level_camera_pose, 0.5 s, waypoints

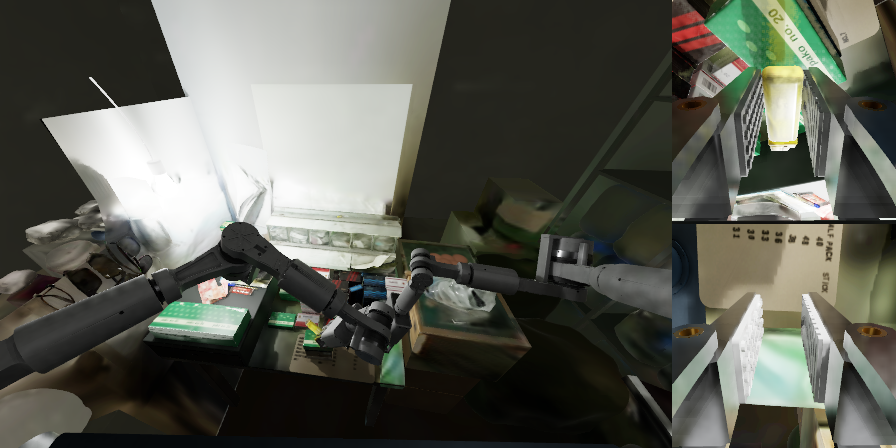R 126 702 329, -21 98 1, 8 0 100, 20. L -40 650 334, -39 86 32, -63 1 -78, 20. Base. Camera 799, 0 58 81, 100 0 0
R532675332479598501508500600020 L490662334461586532437501422020 B500500500

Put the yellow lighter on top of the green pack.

R531677333479598502508500600021 L492663332462586533436501423015
